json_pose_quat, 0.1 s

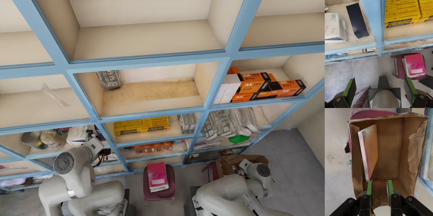R 157 -622 -127, 17 -15 -97, 98 -3 18, 28. L 213 320 282, 45 1 -89, -1 -100 -2, 88. Camera -108 5 1156, 55 -3 -83, -4 -100 1
{"right": {"position": [0.157, -0.622, -0.127], "rotation": [0.116, 0.716, 0.688, 0.011], "gripper": 0.028}, "left": {"position": [0.213, 0.320, 0.282], "rotation": [0.007, -0.972, 0.008, -0.233], "gripper": 0.088}}

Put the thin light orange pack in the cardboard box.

{"right": {"position": [0.157, -0.621, -0.124], "rotation": [0.115, 0.716, 0.688, 0.015]}, "left": {"rotation": [0.007, -0.972, 0.009, -0.233]}}
